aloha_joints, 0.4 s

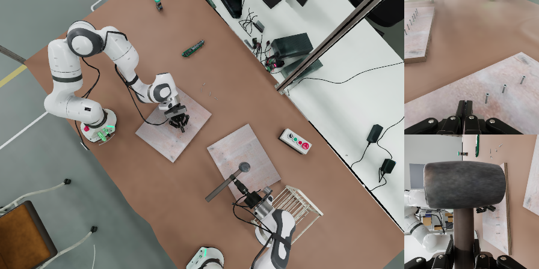R joints -35 -1 46 -147 89 107 -56, 385 -199 252, -6 96 -26, 4 -26 -97, 27. L joints 38 49 -62 -142 -40 157 134, 341 175 44, -28 -79 -55, -94 33 1, 5. Camera 325 -31 1357, 7 9 -99, 78 -62 0
[0.666, 0.862, -1.074, -2.470, -0.695, 2.747, 2.341, 0.06, -0.608, -0.015, 0.808, -2.568, 1.551, 1.870, -0.985, 0.30]

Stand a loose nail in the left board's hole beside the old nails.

[0.650, 0.887, -1.059, -2.460, -0.691, 2.764, 2.353, 0.00, -0.608, -0.015, 0.808, -2.568, 1.551, 1.870, -0.985, 0.00]
